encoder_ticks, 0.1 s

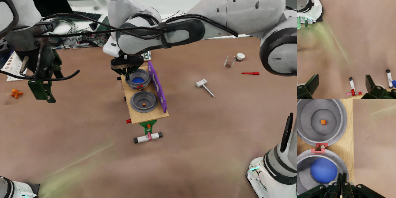R joints 36 29 20 -84 -9 111 -129, 412 37 245, -2 1 -100, -14 99 1, 4. L joints -2 -48 -35 -131 -25 87 -113, 208 245 414, 0 1 -100, 100 -8 0, 88. Camera -202 3 857, 62 -6 -79, -10 -99 0
2462,2373,2274,1096,1942,3313,580,4,2028,1500,1644,562,1759,3040,764,88

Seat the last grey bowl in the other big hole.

2463,2386,2274,1090,1936,3332,580,0,2028,1500,1644,562,1759,3040,764,87
